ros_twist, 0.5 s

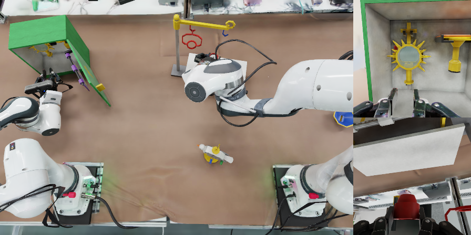R 502 -116 263, 75 -29 -59, 38 92 4, 40. L 536 712 110, 96 28 -8, 28 -96 0, 27. Camera -38 26 1051, 32 2 -95, 0 -100 -2

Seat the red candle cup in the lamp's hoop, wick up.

right_twist: {linear: {x: -0.024, y: 0.115, z: 0.032}, angular: {x: -0.03, y: -0.02, z: 0.22}}
right_gripper: {position: 0.000}
left_twist: {linear: {x: 0.000, y: 0.000, z: 0.000}, angular: {x: 0.00, y: 0.00, z: 0.00}}
left_gripper: {position: 0.027}
